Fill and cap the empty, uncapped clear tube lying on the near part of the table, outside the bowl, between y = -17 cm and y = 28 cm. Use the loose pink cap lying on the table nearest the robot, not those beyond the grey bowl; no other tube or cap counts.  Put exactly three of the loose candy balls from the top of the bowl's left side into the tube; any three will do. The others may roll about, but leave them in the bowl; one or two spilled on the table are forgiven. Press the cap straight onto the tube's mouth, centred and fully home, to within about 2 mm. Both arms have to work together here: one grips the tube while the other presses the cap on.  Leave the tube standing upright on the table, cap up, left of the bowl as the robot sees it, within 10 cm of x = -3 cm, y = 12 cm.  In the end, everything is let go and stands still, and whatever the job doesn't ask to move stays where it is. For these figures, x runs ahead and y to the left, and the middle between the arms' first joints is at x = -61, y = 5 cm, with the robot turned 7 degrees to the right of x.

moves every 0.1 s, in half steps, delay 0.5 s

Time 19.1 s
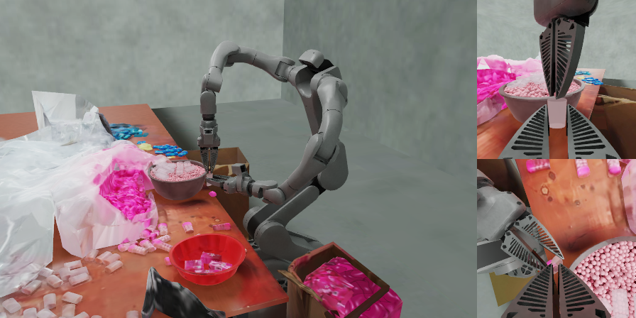C520 R464687706501600492400501496009e484570779 L466697708424509564564503577033e566624616

R500500500500500500507
hold
hold
hold
R473498516500494500500
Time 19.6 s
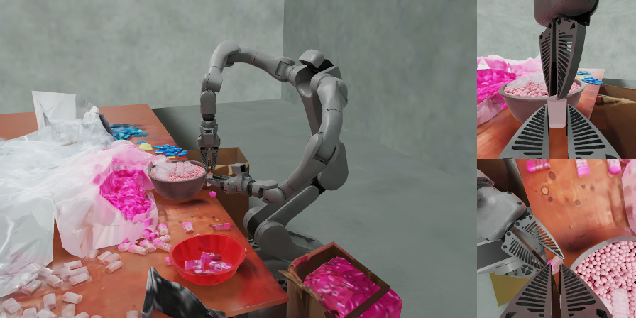C520 R464687706501600492400501496020e484570779 L466697708424509564564503577033e566624616

R447496530501488498500
R455494520500490500500
R460496515499490502500
R458498521500490500500
R459498519500492500500
R472498511
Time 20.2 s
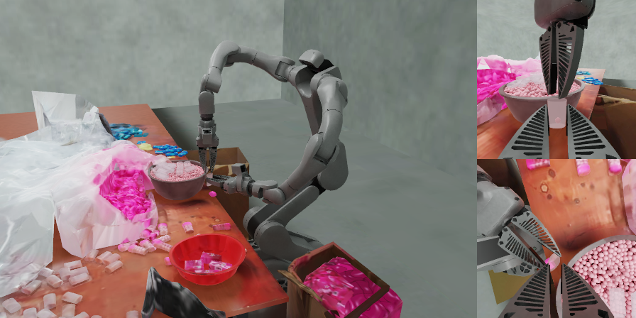C520 R459687710503600492400502492020e484570781 L466697708424509564564503577033e566624616

R485508507500496500500
R489516507
R494522506
R495520507
R498514506500498500500
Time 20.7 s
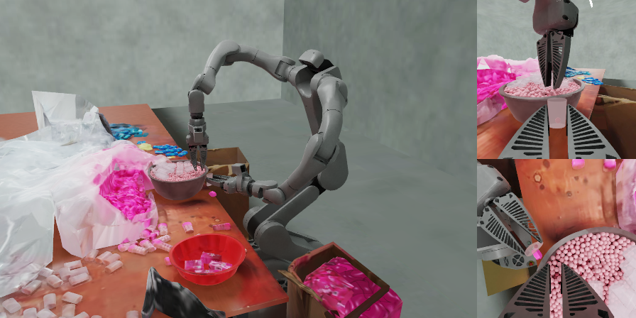C520 R450687714503600493401501485020e484569783 L466697708424509564564503577033e566624616

R501514504
R501516503
R501516503
R499516502
R497512501e497518503
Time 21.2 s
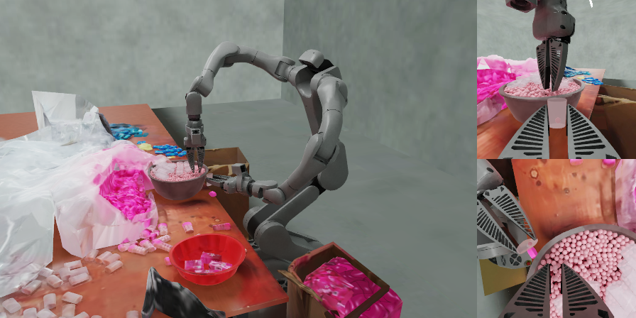C520 R447690714502600492401501483020e484571784 L466697708424509564564503577033e566624616

R499508504e497514503
R502504505
R503502503
R503502503
R502502505
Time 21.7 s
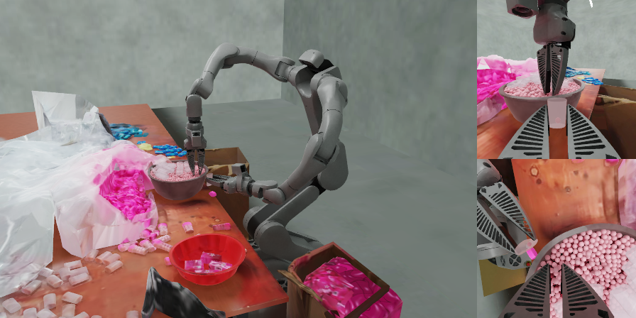C520 R447692714502600492402501483020e483573784 L466697708424509564564503577033e566624616

R502502505
R503502503
R503502503
R503502503
R503502503
R503502503
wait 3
R502500501501498498495
R502500501501500498495
R496500499499500502494
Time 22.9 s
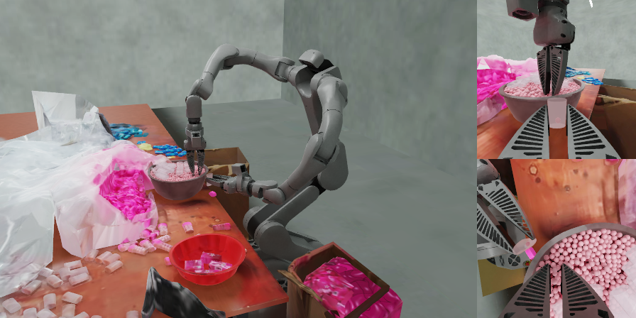C520 R447693715502600492401501483020e483574784 L466697708424509564564503577033e566624616

R496502499499500502495
R498500499500500500495
R496500499500500500495
R496500499500500500495
R496500499499500502495
R496500499499500502495
R506472494498502499507
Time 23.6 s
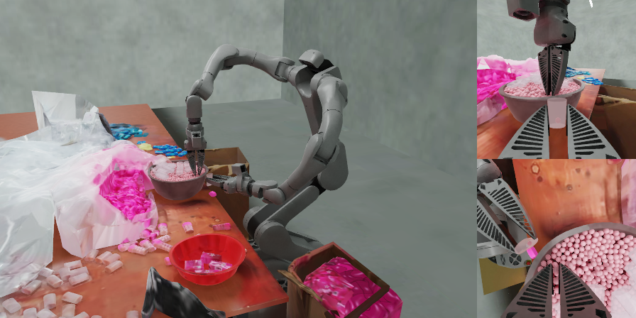C520 R448693715503600493402502482009e483574784 L466697708424509564564503577033e566624616

R517442489498504499500
R532452477499506502500
R539478474499508502500
R537494479500508500500
R521498489
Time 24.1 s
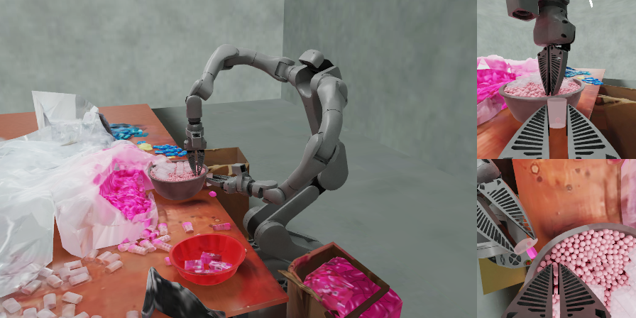C520 R448692715503600493402502483009e483573783 L466697708424509564564503577033e566624616

R518502492
R522502487500504500500
R522502487
R518502492
R513502492500502500500
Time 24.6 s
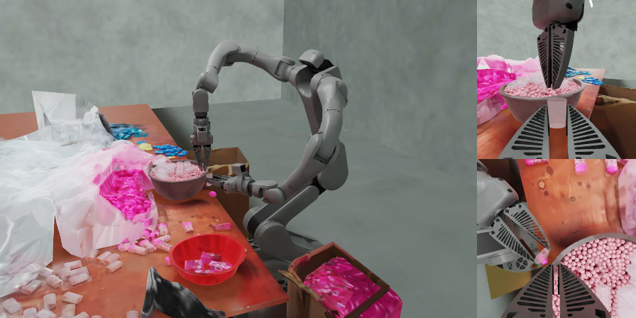C520 R456685710503600492401502488009e484570782 L466697708424509564564503577033e566624616

R511502493
R511504493500502500500
R511504493
R511506493500502500500
R508504495e503488492
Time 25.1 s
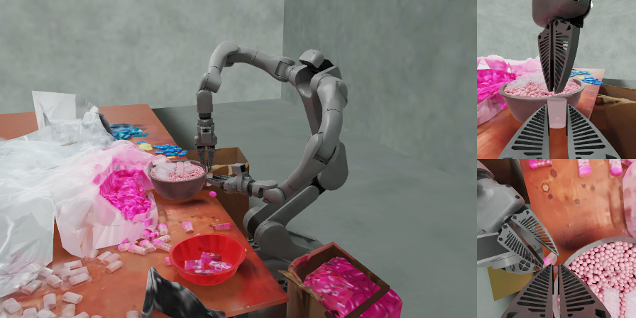C520 R461686708502600492400502490009e484571781 L466697708424509564564503577033e566624616

R505502498e504484495
R494496494
R496496494
R495498496
R494498498
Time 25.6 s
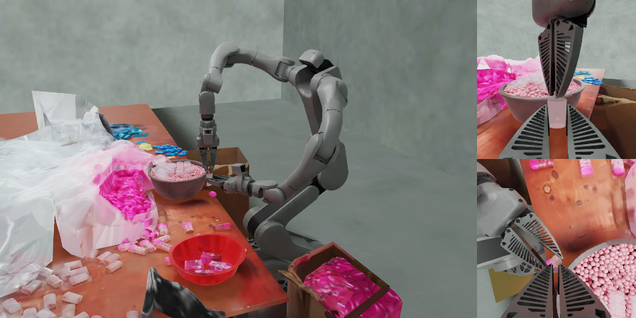C520 R464688707503600493400503492009e484571779 L466697708424509564564503577033e566624616

R496498499
R496498499
R497500497
R497500497
R496500499
R496500499
R497500497
R497500497
R496500499497502501514
R496500499497502501513
R499498497500500500507
R499498496
R497498497
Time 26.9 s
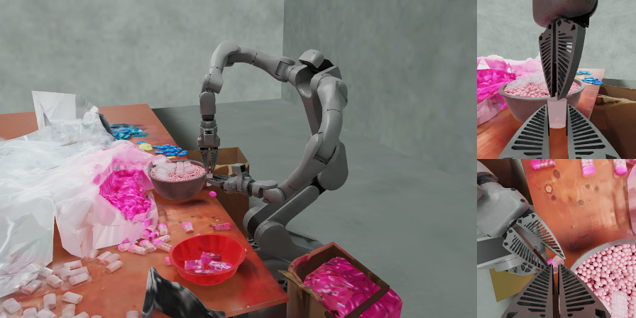C520 R464687707503600493400502491009e484570779 L466697708424509564564503577033e566624616

R494498498
R465498498497502501500
R435496498499504502500
R442498496
R443500492
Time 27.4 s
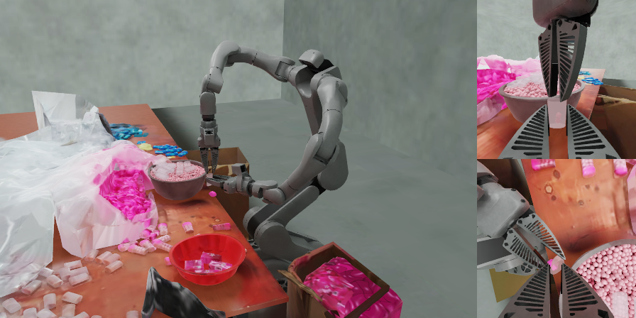C520 R464687706503600493400502492020e484570778 L466697708424509564564503577033e566624616

R432500494498502499500
R443500494
R445500493499504502500
R444502495
R446502495
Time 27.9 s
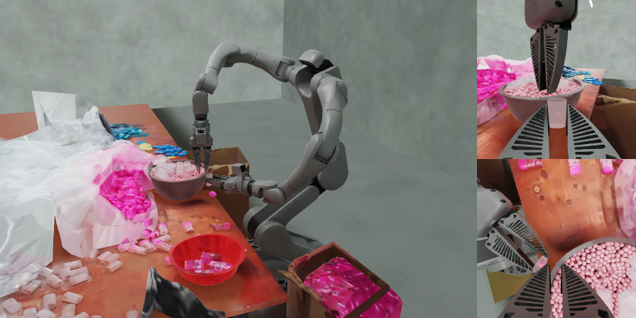C520 R453686706502600493400502493020e484571776 L466697708424509564564503577033e566624616

R465502496e498522489
R478512496e498526493
R485522499
R485522499
R487516495498502499500
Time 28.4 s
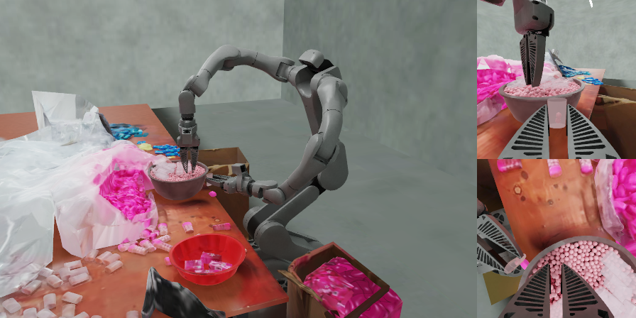C520 R438686705502600492400501496020e484575772 L466697708424509564564503577033e566624616

R490512498
R494512500
R496512501
R496512501
R494514500
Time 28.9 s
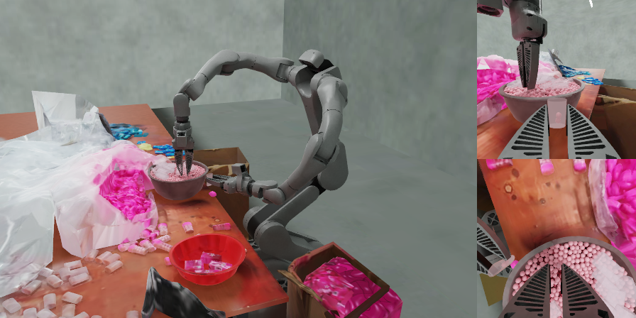C520 R434690705502600492400502497020e483579770 L466697708424509564564503577033e566624616

R494512500
R494508500
R494504500
R494502500
R492500499
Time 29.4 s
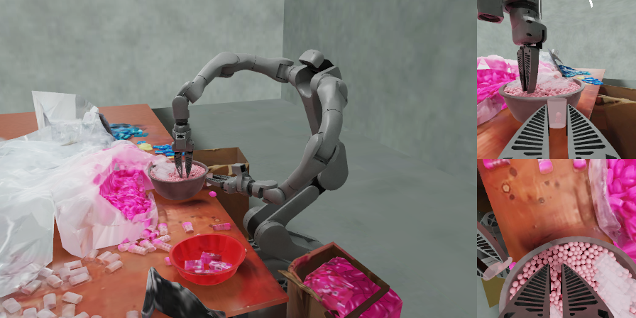C520 R434692705503600492400502497020e483581769 L466697708424509564564503577033e566624616

R492500499
R494500500
R494500500
R494500500
R494500500
R493500502
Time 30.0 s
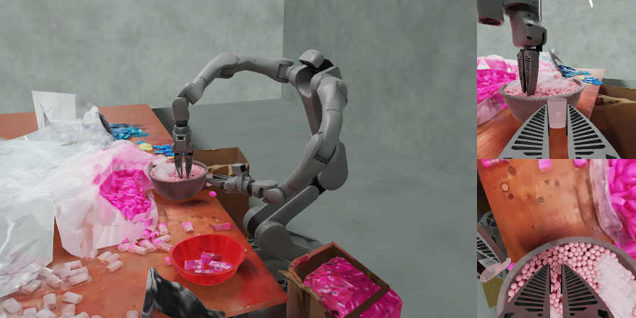C520 R434693705502600492400502497020e483582769 L466697708424509564564503577033e566624616

R494500500
R496500501
R496500501
R496500501
R496500501
R496500501
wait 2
R497500501500498500495
R497500501500498500495
R497500501500500500494
R502500501500500500495
R502500501500500500495
R502500501500500500495
R502500501500502500495
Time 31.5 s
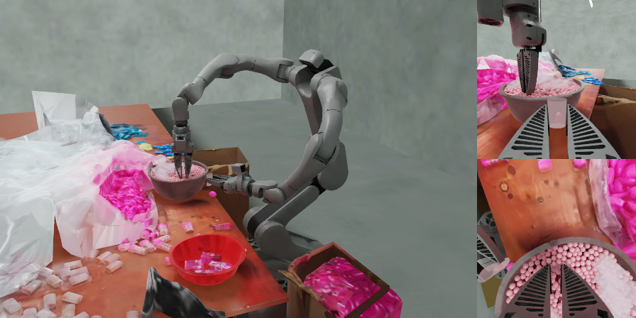C520 R433693705502600492400502496015e483582769 L466697708424509564564503577033e566624616

R502500501500502500495
R502498501500502500507
R515468501
R527438501
R548448498
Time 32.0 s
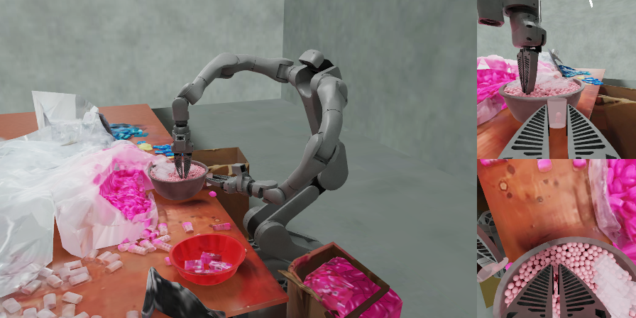C520 R433693705501600492400501496009e483581769 L466697708424509564564503577033e566624616

R562476499
R554492505
R554494505
R559496502
R556496503
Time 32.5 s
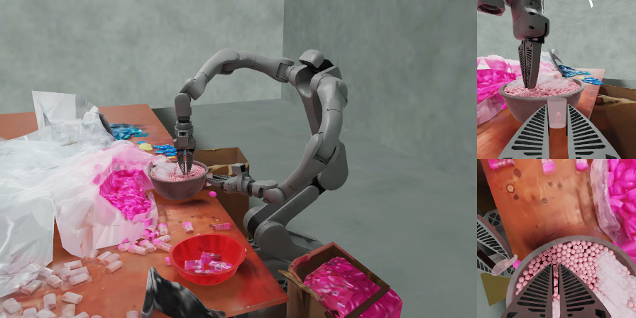C520 R439687705501600492400501496009e483577772 L466697708424509564564503577033e566624616

R531496503
R525496503
R530496500
R532496501
R525496501
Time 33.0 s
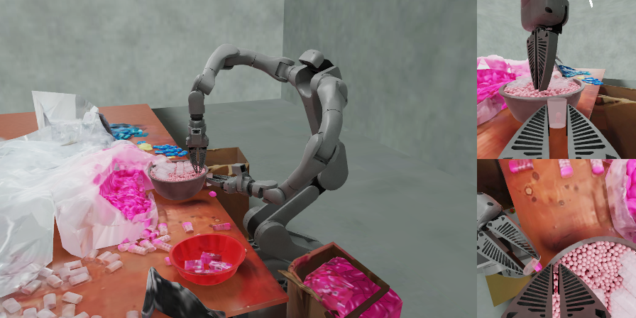C520 R453686706501600492400501497009e483574777 L466697708424509564564503577033e566624616

R521496501
R513496500e503480497
R511498500e504478495
R508496495
R514498497
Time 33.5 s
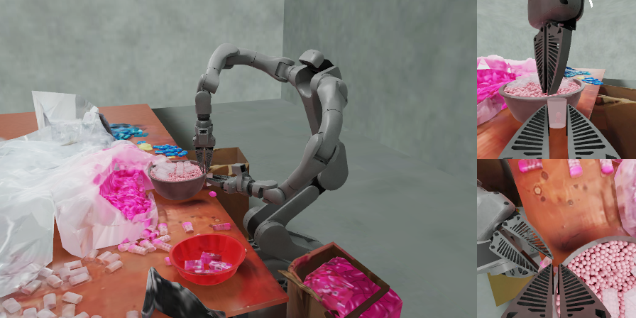C520 R459687706501600492400501497009e483573779 L466697708424509564564503577033e566624616

R515502499
R513500500
R509498499e503488497
R507498498e502488494
R502496494
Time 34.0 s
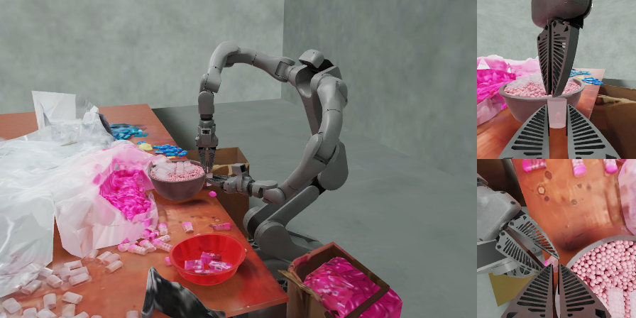C520 R462687706501600492400501497009e484571779 L466697708424509564564503577033e566624616

R501496496
hold
hold
hold
hold
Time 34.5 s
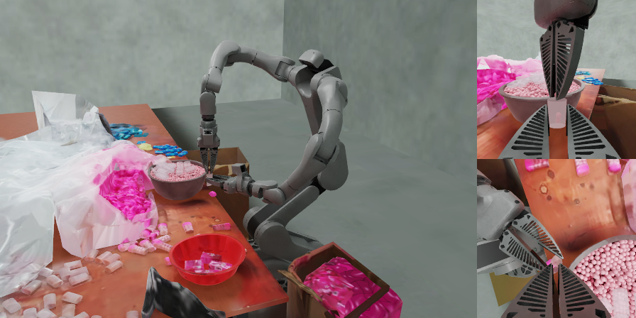C520 R463687707501600492400501497009e484570779 L466697708424509564564503577033e566624616

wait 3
R502500501501500498540
R502500501501500498540
R498500499499498502525
R496500501499498502506
R495500502
R495500502
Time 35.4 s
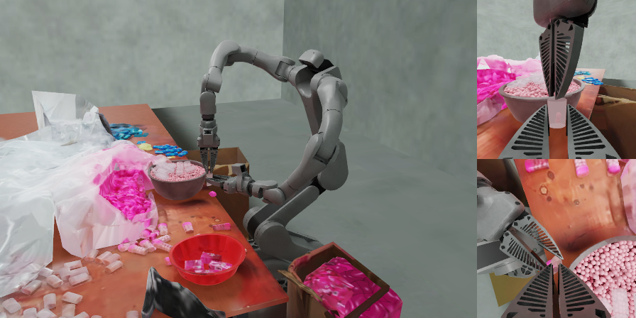C520 R464687706502600492400502497026e484569779 L466697708424509564564503577033e566624616

R496500501
hold
R512500526494514504500 L524498481
R529498549489530507500 L546494461
R521494537492520504500 L534498470
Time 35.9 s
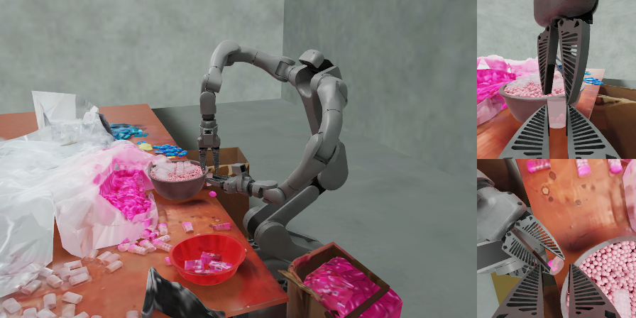C520 R464687706502600492400502497050e484569781 L466697708424509564564503577033e567623616

R515492535492520504500 L527494465503502499490
R525494543487530506500 L538488454504504499490
R524506545485534507500 L530482434505506498490
R518512532485534507500 L520478428505510498490
R508526518485534507500 L502472424507512498490e520480486
R500536506485536507500 L495472426507514498490e512486491
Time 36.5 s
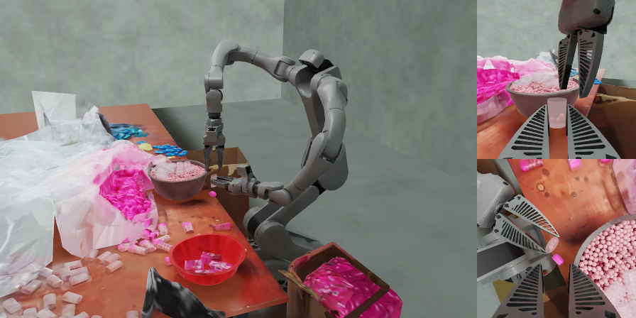C520 R469687714497599486401499514050e485571794 L473696702424509565565502576033e572621613

R497550497483536505500 L498484429506514494490
R495556492486534503500 L492484435508514495490
R498538495493520502500 L490486458504508499490
R499538496493518502500e506544513 L496498488
R494540494490522505500e508548513
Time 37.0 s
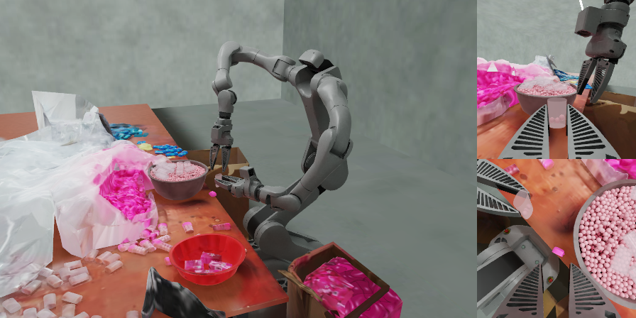C520 R472692723484596476411496544050e490576812 L477689686432505573573495568033e576617609

R496540492490520503500
R501524498496512501500
R500520500497510501500
R496522499497510503500
R499522497497510503500
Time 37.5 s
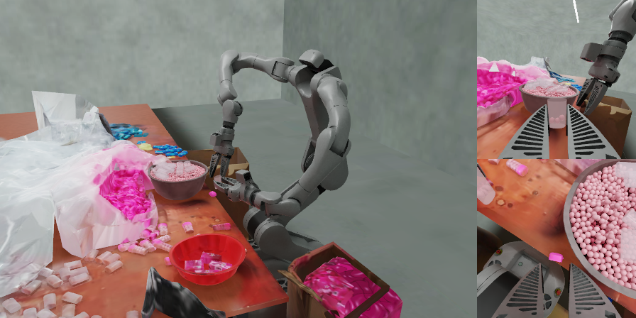C520 R470702721474592471423498564050e492586817 L477687677436504577577491564033e575616609

R501518498497508501500
R501516498497506501500
R498514499497506501500
R498512499497506501500e496496494
R496512499497506503500e495492492
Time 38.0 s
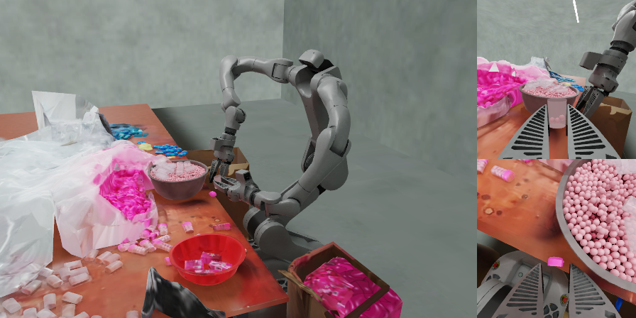C520 R469707721470591471430500572050e493592818 L477687677436504577577491564033e575616609

R493502491
R496500494
hold
hold
hold
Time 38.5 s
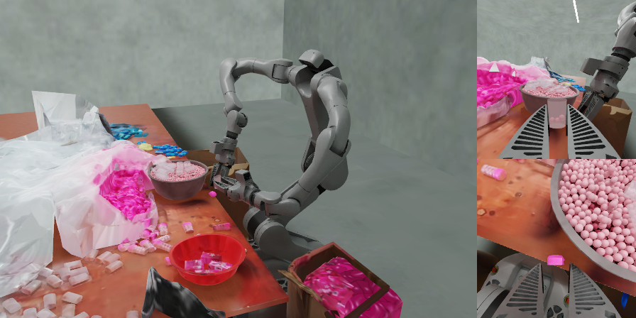C520 R469711721467590471436502577050e493594817 L477687677436504577577491564033e575616609

R496512494
R492522493
R495522492
R495518492500498500500
R495512490
R495508490
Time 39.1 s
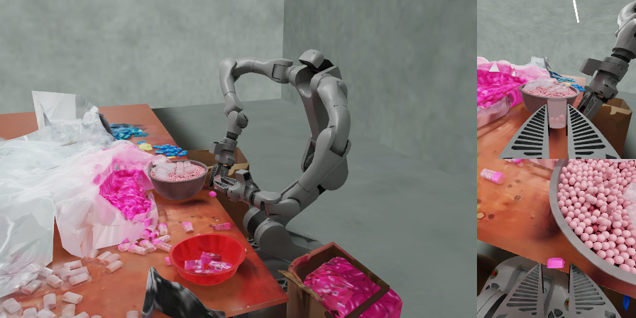C520 R468712720466589470436501577050e492594816 L477687677436504577577491564033e575616609

R497508490e492494487
R496508492e492492487
R494508494
R496508494
R501506498
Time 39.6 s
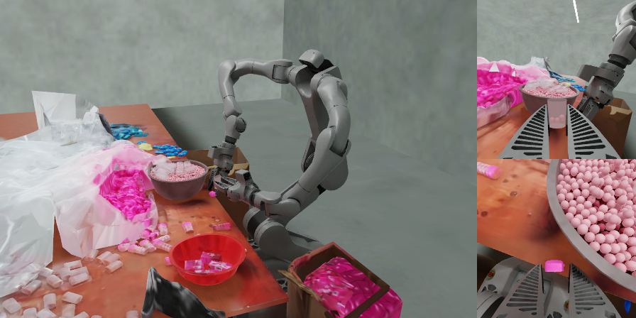C520 R467717720467590470435501576050e491595813 L477687677436504577577491564033e575616609

R504504499
hold
hold
R503500499500500500493
R503500499500500500493
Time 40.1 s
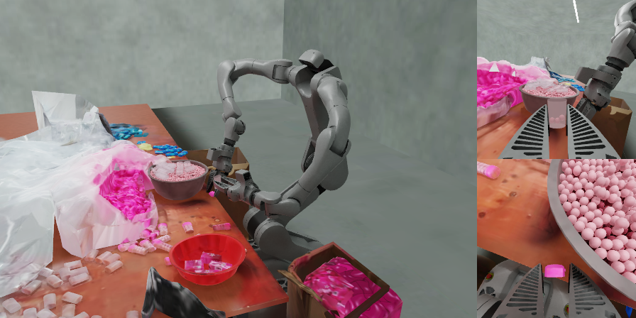C520 R465718718466589470435501576050e490595811 L477687677436504577577491564033e575616609

R503500499500500500486
R503500499500500500486
R502500501501500498486
R502500501500500500493
R502500501500500500493
R509472499500500500493
R516442497
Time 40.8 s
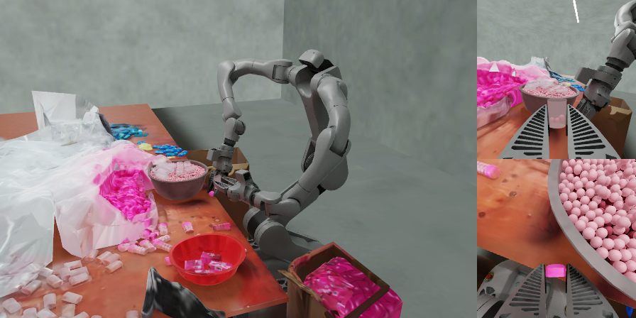C520 R465719718466589470435501576039e490595811 L477687677436504577577491564033e575616609

R515426495
R505450493
R506450496
R514438497
R513424492
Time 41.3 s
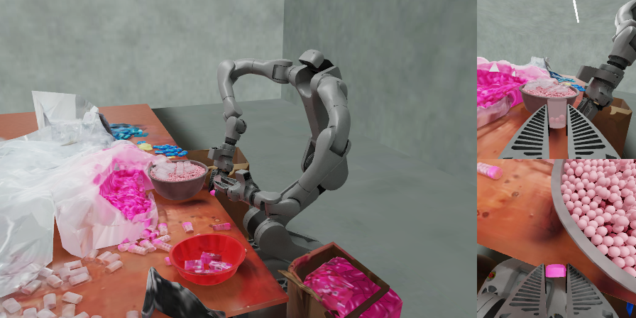C520 R468714718467589470435502576039e490593812 L477687677436504577577491564033e575616609

R506450496e501458503
R503450492496496501490e508458513
R507434488491494501490
R510424491489494500490
R507454498494496498490
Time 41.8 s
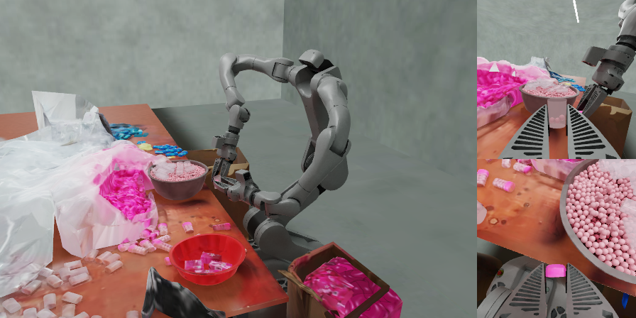C520 R472700717467590470435502576039e491586815 L477687677436504577577491564033e575616609

R496456492485492499490
R495444485473484499490e565508579
R486446486467484498490
R478454485467484498490
R476464489467484497490 L497490509506504496490
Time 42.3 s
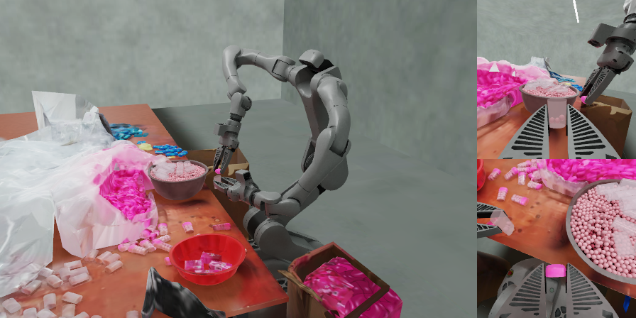C520 R474686715468588464433506574039e497580823 L477687677436504577577491564033e575616609

R476466491467486497490 L491480520511508493490
R476470491469486497490 L489474526515510495490
R478472490469486497490e534520517 L490474526515510495490
R482474491467486497490 L492478527513508492490
R469458485466484500490 L490476526513508492490
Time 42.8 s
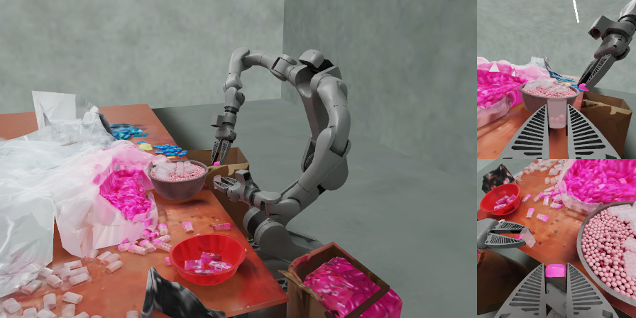C520 R472677710477576439423524559039e509584836 L477686677437504577577490563033e575616609

R474470489469484497490 L490474526515510495490
R478476490469484497490 L490476526515510495490
R481476489468484499490 L490478526513510492490
R483480488468482499490e448492468 L490476526513510492490
R486478486469482497490e441500457 L489476524515508495490
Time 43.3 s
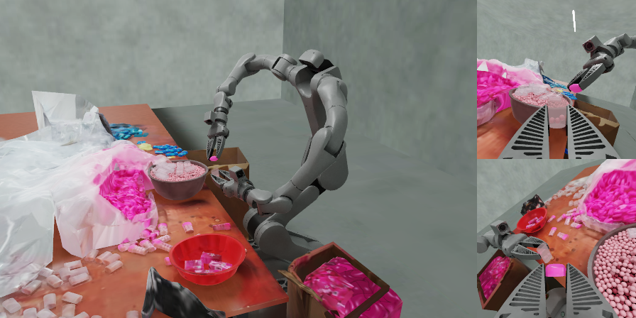C520 R467667705492551415416543533039e518592842 L474679684443497582581477554033e570616611

R486480486471482498490 L491478524515508495490
R486480486469482497490 L492480527513510492490
R490486488470482495490 L492478527513510492490
R492490487470482495490 L490476526515508493490e491514512
R491488484469482497490 L490476526515508493490e491518514
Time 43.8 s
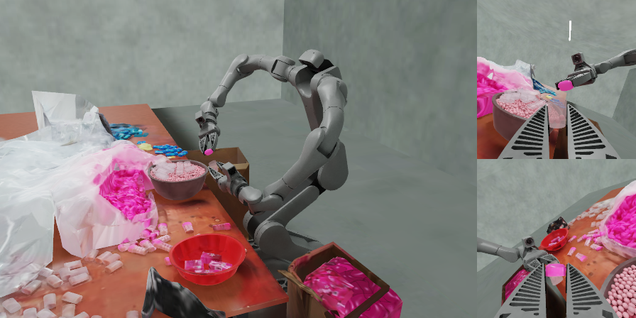C520 R462659702507524403414550506039e510593835 L471672690450488586583466544033e565617613

R505508481482488498490 L504500518509506493490
R517524476494494498490 L502504507
R515512478494496498490e503536486 L502504501
R509504482494498500490e505534491
R513520492
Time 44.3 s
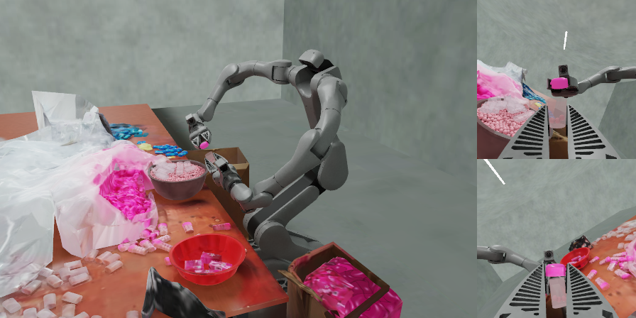C520 R458650697523493403416549476039e498603823 L469665696456480587584456532033e561618616

R509512493
R506504489498498499490
R508504490e503522491
R505504491498498499490
R506512496499498497490
